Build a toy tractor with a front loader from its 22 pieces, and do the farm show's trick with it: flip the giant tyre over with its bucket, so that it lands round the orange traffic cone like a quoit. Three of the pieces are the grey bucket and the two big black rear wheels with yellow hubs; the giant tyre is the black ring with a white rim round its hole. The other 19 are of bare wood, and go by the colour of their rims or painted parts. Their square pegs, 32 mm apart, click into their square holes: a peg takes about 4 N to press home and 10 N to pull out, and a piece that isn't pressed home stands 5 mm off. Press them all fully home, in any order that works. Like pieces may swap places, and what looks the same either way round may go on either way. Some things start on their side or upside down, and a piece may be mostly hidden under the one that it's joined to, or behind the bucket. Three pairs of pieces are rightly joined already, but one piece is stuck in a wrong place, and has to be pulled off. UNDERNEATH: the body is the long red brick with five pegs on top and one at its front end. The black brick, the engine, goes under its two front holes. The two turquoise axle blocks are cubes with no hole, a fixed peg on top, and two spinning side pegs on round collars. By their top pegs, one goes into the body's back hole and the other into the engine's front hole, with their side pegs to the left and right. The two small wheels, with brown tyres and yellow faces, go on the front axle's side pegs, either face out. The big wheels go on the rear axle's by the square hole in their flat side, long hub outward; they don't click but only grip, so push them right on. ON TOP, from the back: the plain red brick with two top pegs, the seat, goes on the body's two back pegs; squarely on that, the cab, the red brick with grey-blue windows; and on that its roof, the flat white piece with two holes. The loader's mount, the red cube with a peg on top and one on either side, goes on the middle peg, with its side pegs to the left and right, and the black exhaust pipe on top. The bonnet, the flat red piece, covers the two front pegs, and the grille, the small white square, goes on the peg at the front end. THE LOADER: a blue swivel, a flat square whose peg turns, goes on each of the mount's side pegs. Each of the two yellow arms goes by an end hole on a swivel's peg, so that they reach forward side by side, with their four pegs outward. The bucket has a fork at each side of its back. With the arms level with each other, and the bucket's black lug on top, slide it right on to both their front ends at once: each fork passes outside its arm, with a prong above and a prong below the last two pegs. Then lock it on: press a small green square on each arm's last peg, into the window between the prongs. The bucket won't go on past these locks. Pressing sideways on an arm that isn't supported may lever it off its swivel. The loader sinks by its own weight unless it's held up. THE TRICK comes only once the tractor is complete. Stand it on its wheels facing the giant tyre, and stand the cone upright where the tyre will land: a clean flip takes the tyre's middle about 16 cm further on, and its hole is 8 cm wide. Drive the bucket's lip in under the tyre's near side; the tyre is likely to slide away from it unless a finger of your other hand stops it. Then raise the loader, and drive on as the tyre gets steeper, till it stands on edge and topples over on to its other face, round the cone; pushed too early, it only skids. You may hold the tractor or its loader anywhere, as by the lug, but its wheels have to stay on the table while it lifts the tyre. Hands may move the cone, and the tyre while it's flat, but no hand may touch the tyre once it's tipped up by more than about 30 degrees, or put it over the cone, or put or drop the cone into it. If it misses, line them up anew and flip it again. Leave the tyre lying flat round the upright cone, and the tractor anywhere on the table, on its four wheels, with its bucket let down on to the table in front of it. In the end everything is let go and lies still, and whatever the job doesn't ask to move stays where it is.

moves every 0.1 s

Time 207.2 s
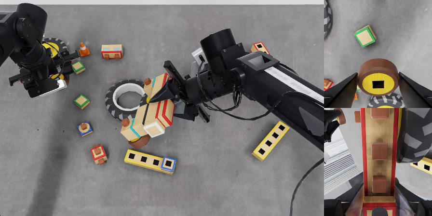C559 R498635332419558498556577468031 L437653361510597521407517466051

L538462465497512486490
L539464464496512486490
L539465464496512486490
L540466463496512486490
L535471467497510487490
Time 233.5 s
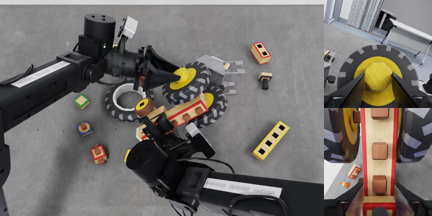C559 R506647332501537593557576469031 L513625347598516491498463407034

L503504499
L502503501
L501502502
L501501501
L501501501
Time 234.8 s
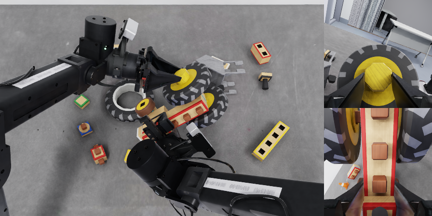C559 R506647332502537593557576469031 L514626347598516492498463407034

L500498502
L502497502
L502498501
hold
L501500500
L501501499
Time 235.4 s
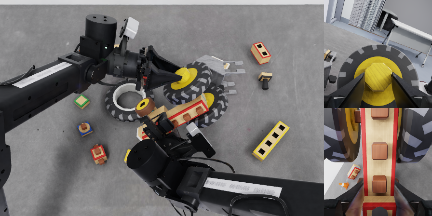C559 R506647332502537593557576469031 L514626347598516493499463407034

hold
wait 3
L499500501
L498499501
L498500501
L498501500
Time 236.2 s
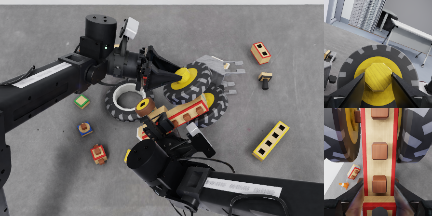C559 R506647332502537593557576469031 L514626347598516493499463407034

L498500498
L498500496
L500499496
L502497498
L502497500
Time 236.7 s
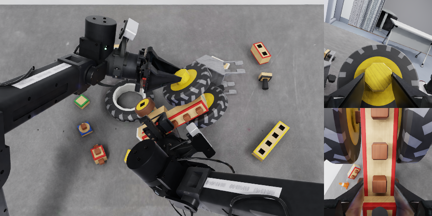C559 R506647332502537593557576469031 L514626347598516492499463407034

L501498503
L501498503
L500500501
L500501499
hold
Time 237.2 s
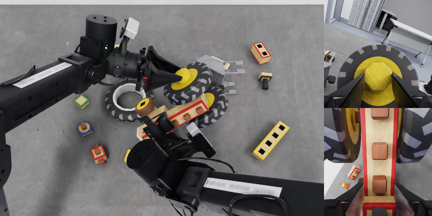C559 R506647332502537593557576469031 L514626347598516492499463407034

hold
hold
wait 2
L496495502
L493490504
L492487504
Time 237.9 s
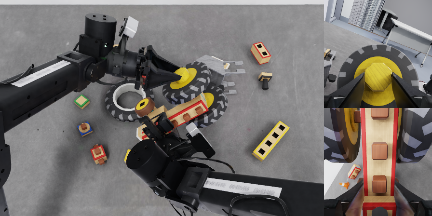C559 R506647332501537593557576469031 L513625348598517493500462408034

L491485503
L496490499
L501495496501502498490
L504498494501503498490
L504498495501502498490
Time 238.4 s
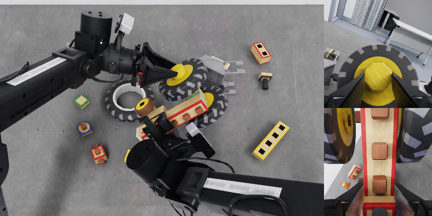C559 R506647332501537593557576469031 L512625349598517494501462408034

L502497497
L501496498
L501495498
L500495498
L500495499
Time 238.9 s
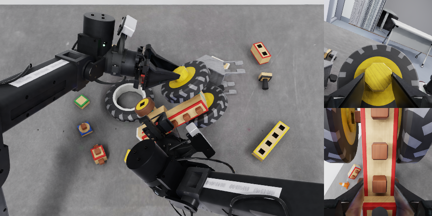C559 R506647332502537593557576469031 L513625348598517493500462408034

L500495499
L500495498
L500496499
L500497499
hold
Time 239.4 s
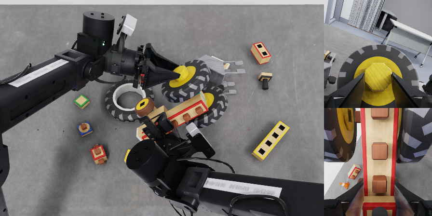C559 R506647332502537593557576469031 L513624347598516492499462407034

hold
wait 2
L501503500
L502505500501500501490
L503506499
L503508498
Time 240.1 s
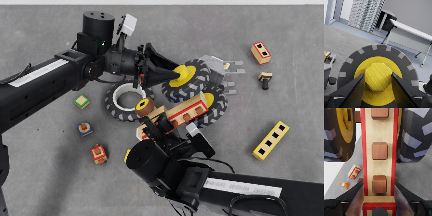C559 R506647332502537593557576469031 L513624347598516492498464407034

L503508499
L503508500
L503506501
L502506501
L501506502
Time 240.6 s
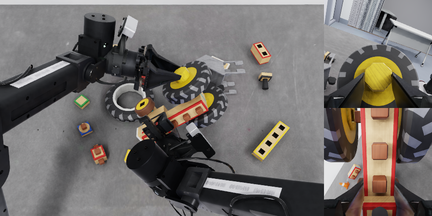C559 R506647332502537593557576469031 L514625347598516492498464407034

L501506501
L501506501
L501506501
L501504501
L501504501
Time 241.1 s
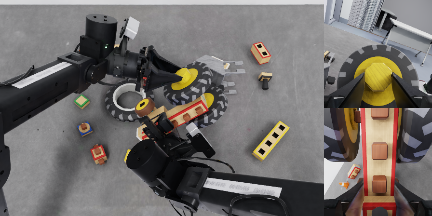C559 R506647332501537593557576469031 L514625347598516492498464407034

L500503501
L500502501
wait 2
L499500500
L498499501
L500499502
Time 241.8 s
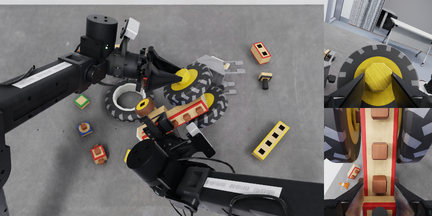C559 R506647332502537593557576469031 L514626347598517492499463407034

L501499503
L499500503
L497501502
L497500500
L497500499
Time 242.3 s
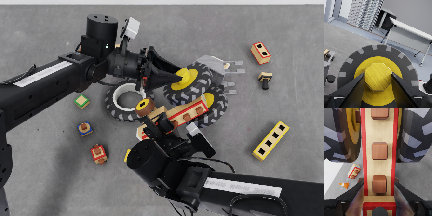C559 R506647332501537593557576469031 L514626347598516491498462407034

L499499499
L501497500
L501498501
L500499502
hold
L500500502
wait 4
L499499502
L499498503
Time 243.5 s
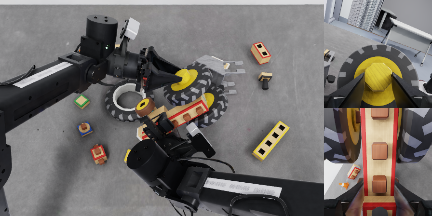C559 R506647332502537593557576469031 L514626347598516492498463407034

L500498502
L501498502
L501500503
L500501504
L498502503
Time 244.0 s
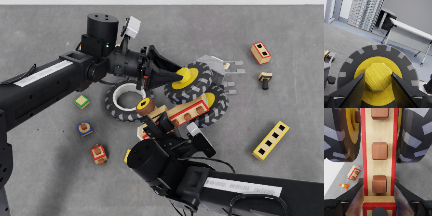C559 R507647332502537593557576469031 L515626347598516491498463407034

R498500499 L496502501
R498500499 L497501500
L498500499
L499500499
L500500500
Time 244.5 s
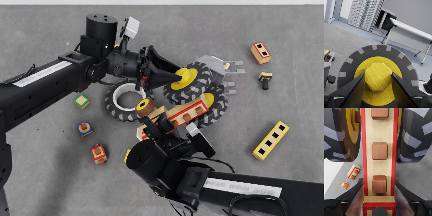C559 R506647332502537593557576469031 L514626347598516491498463407034

L501501500
L501502501
L501502501
L500502501
L500502502
L500502502
L500502501
L500502501
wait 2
L497496502499498501490
L493491504497497502490
L492490504493492505490
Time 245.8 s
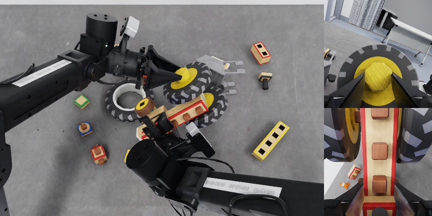C559 R506646332501537593556577469031 L513626348598519494502461408034

L491489504491488507490
R503502500 L494487499489488505490
R503502500 L496488496488489504490
R503502500 L497490496487488504490
R502502500 L497490496488488504490
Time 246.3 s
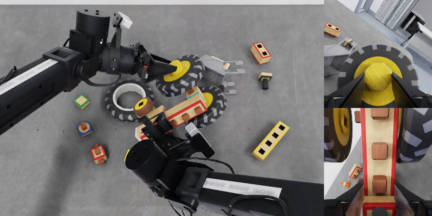C559 R505646332501537593556577469031 L510624351594531514529449419034

R502502500 L498491495488488503490
L499492495489487503490
L500494495489486502490
L501495495489486502490
L503496495493491500490
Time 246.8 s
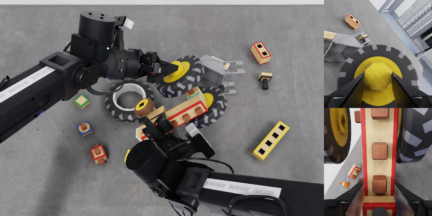C559 R506647332501537593557576469031 L509624350587541528549440436034

L504497494497496499490
L505497494
L506495494500501497490
L504492496501501497490
L503491496501501497490
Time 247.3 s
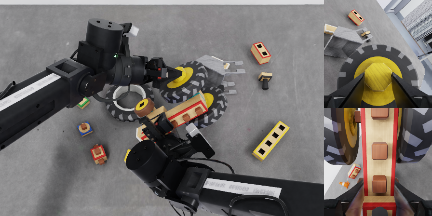C559 R506647332501537593557576469031 L511627349584544531553438442034

L502490496501502497490
L502489496501502497490
L502489496501502497490
L502489496501502497490
L502491497501503498490
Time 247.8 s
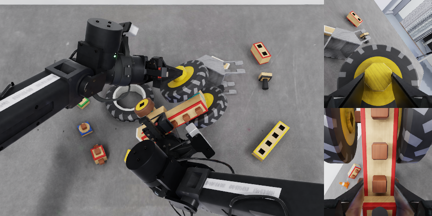C559 R506647332501537593557576469031 L512625348585542531552438441034

L501495498
L500498499
hold
hold
hold
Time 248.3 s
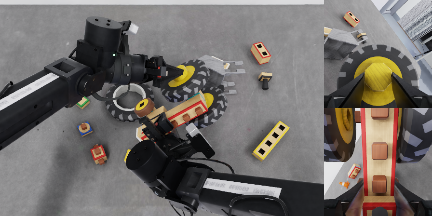C559 R506647332501537593557576469031 L512624348586542529551438440034

hold
hold
L502502499500498501490
L504504498499497501490
L503504500499496501490
L502503500
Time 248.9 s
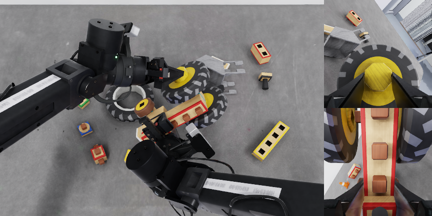C559 R506647332501537593557576469031 L512626347585543531553438442034

L502502500
L502503499
L502503500
L502503500
L500502501
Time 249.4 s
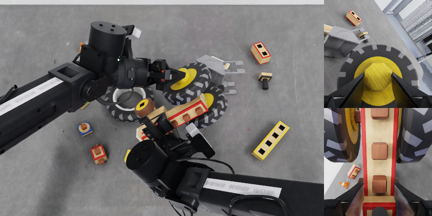C559 R506647332501537593557576469031 L513626347585543532553438442034

L500502501
L500502501
hold
hold
hold
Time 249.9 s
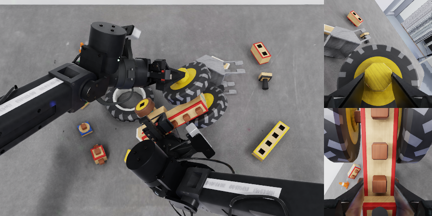C559 R506647332501537593557576469031 L513627347584543533554438443034

hold
hold
L500499499499501501490
L500498498
L501500498
L502501498
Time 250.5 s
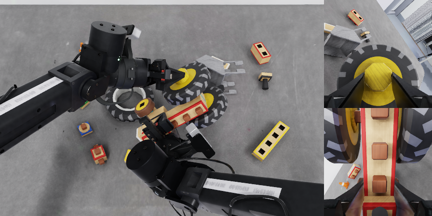C559 R506647332501537593557576469031 L513627347584544532554438444034

L503502498
L503503498
L503503498
L502503497
L502503497
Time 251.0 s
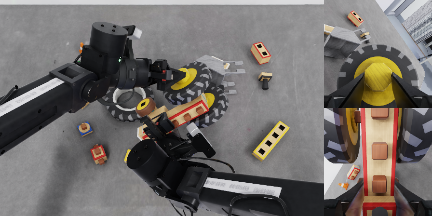C559 R506647332502537593557576469031 L513627347584543533554438443034

L502503498
L501502498
L501503497
L501503498
L501502498
L501502498
L501502498
L501502498
L501502498
L501501498
L501501498
L501501498
L501501498
L501501498
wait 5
L500499499
L499498499
L500497497
L501496496
L501497496
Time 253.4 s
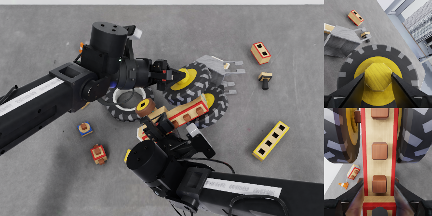C559 R506647332502537593557576469031 L513627347584544533555438443034

L502498497
L502499497
L503499497
L502499497
L502499497
L502499497
L502499497
L502499497
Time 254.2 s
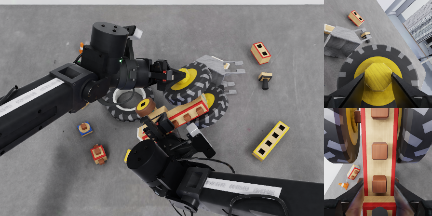C559 R506647332502537593557576469031 L513627347584544533555439443034

L502499497
L502499497
L502500497
L501500498
L501500498
L501500498
L501500498
L501500498
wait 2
L500498499
L500497499
L499497498
L499497497
L500497498
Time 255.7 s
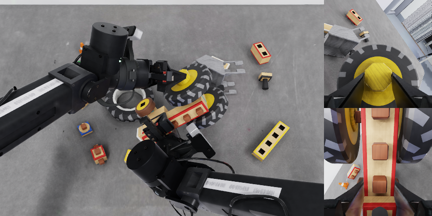C559 R506647332502537593557576469031 L513626346584544532554438443034

L503496499
L503497502
L502498504
L499501504
L496502503
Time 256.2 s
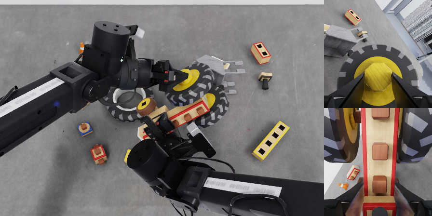C559 R507647332502537593557576468031 L514625346584544532554438443034

L497502503
L498501502
L499501502
L500501501
hold
L500501502
L499501502
L499501502
L499501502
L499501502
L499501502
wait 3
L496496503498498501490
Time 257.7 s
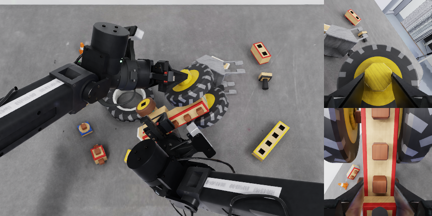C559 R507647332502537593557576468031 L514626346584543532553438442034

L493491504495496502490
L491491505490491504490
R502502501 L490492507487487505490
R504502501 L490494510487483507490
R504502501 L489495512487482508490
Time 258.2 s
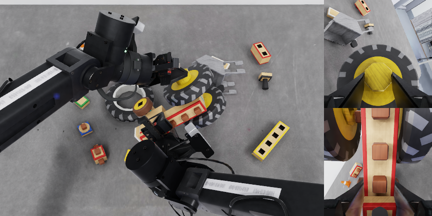C559 R505646332500537593557577470031 L513623344578555530563432463034

R504502500 L487495514489480508490
R504502500 L485496516490479509490
R504502500 L485496517491478510490
R503501500 L484495519492477510490
R503501500 L483495519494476511490
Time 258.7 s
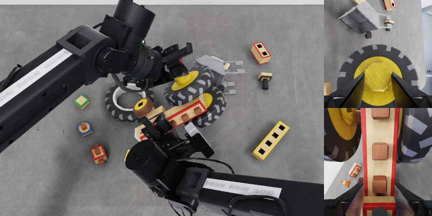C559 R505647331500537593557576469031 L513624344562572531577436495034

R503501500 L482495520495476511490
R502501500 L483495519496476511490
R502501500 L484496518497475511490
L485498517501481509490
L487499516504487506490
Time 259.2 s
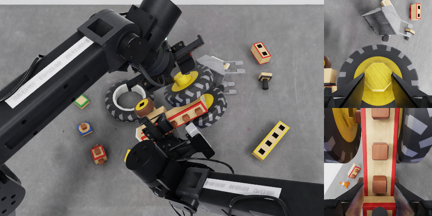C559 R506647331501537593557576469031 L513624344545583533582447520034

L489500516505490505490
L490500516505491505490
R499498501 L489500515505492505490
R498497500 L487499515505493504490
R498497500 L486498515505494504490
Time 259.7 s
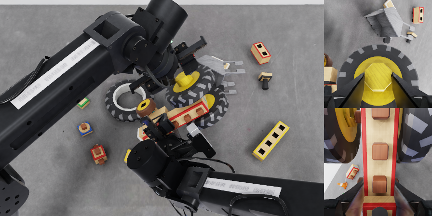C559 R507648332502538593557576468031 L514625344542584535582448524034

R498497500 L487498515505494504490
R498497500 L487498515505494504490
R498497500 L487498515505495504490
L489498513505496503490
L494498508504497501490
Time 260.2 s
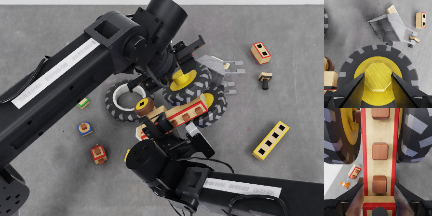C559 R506647332501537593557576469031 L512626345538584538583450526034

L496497506503498500490
R502501500 L498495504
R502502500 L499495502
R501502500 L499496502
R501503500 L499496502
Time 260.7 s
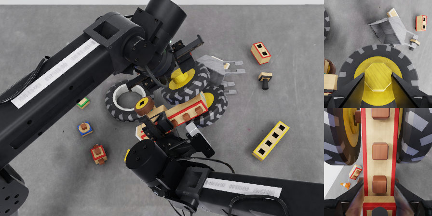C559 R506646332502536593556577469031 L512626346538584540583450526034

R501503500 L500497502
R501502499
R500502499
R500502499
R500502500
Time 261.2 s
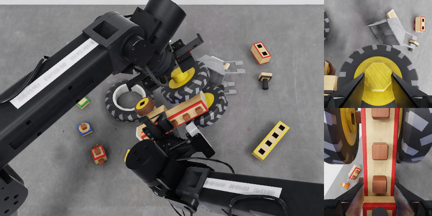C559 R506646332502536593557576469031 L511625346538583540583450526034

hold
hold
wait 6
L501500499504505499490
L502501498508510497490
L504500498511513496490
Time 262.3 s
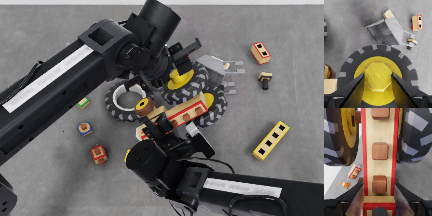C559 R506647332501537593557576469031 L511626346542580543583448517034

L507498499512514495490
L506497500508510497490
L504497500503505498490
L502499499
L502500498
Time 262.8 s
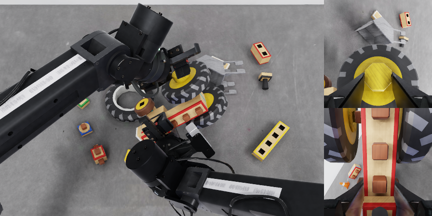C559 R506646332501537593557576469031 L512626347548575545583444504034

L502500498
L502500498
L501500498
hold
hold
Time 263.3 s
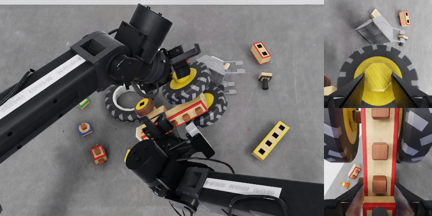C559 R506647332501537593557576469031 L512626346549575544582444504034

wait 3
L500500500499499500490
L501502499
L502503498
L502504499
L502504499
L501503500
hold
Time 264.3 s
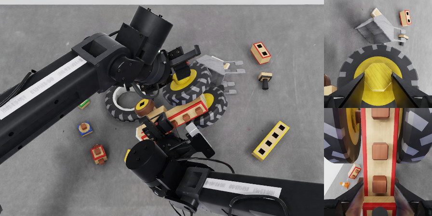C559 R506647332501537593557576469031 L513626346549575544582443504034

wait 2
L500500501
L499499501
L500498501
L502497500
L501500500
L500503500
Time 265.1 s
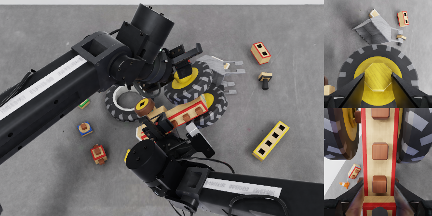C559 R506647332501537593557576469031 L513625346550574545582443504034

L499504500
L499505500
L500505500
L500505499
L499504499
